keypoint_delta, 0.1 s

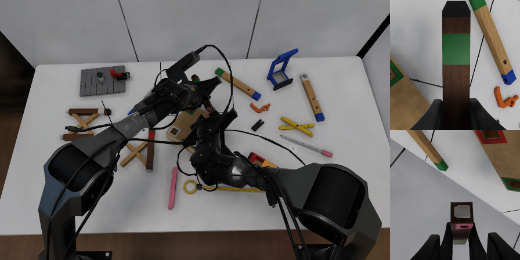R 23 709 377, 3 55 84, -81 50 -30, 34. L 7 724 450, 33 81 49, 81 -51 29, 18. Camera 861, -2 90 43, 100 2 0

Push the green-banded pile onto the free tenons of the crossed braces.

R500496490506499501499504498 L500500500486509495514491505
